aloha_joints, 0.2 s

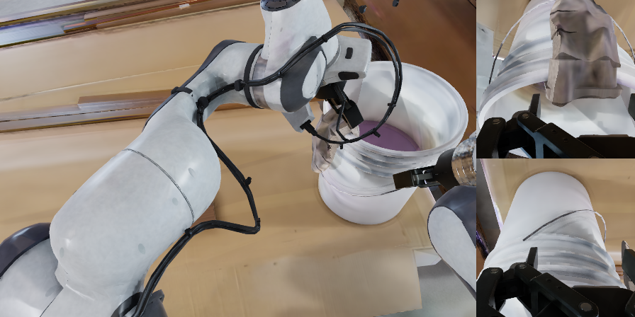R joints -3 -62 -7 -162 -3 127 -8, 349 -385 378, 46 0 -89, 0 100 0, 88. L joints -58 28 16 -70 -22 120 34, 523 -274 411, 13 -43 -89, 95 30 0, 88. Camera 20 -29 960, 60 -1 -80, -12 -99 -7
[-1.005, 0.490, 0.281, -1.217, -0.386, 2.092, 0.590, 1.00, -0.058, -1.081, -0.128, -2.819, -0.056, 2.213, -0.138, 0.99]

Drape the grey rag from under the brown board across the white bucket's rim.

[-0.988, 0.465, 0.292, -1.109, -0.367, 1.951, 0.557, 1.00, -0.058, -1.081, -0.128, -2.819, -0.056, 2.213, -0.138, 1.00]
